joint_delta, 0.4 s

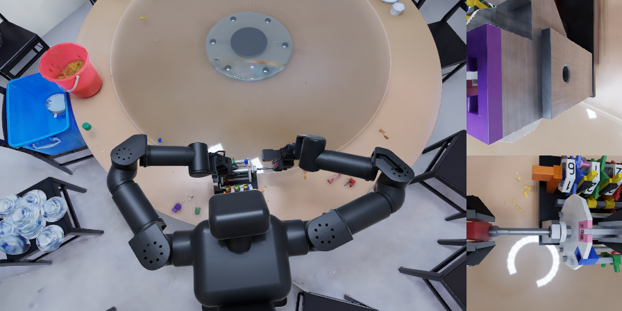R joints -92 -71 108 -136 -35 52 40, 321 -210 165, 0 26 -96, 100 1 0, 24. L joints -96 33 -116 -119 -103 -39 1, 320 -16 141, 0 -49 -87, 100 1 0, 20. Camera 10 4 1258, 33 -1 -94, -9 -100 -2

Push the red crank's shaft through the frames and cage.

R506530484498464524471476 L500500500500500500501480
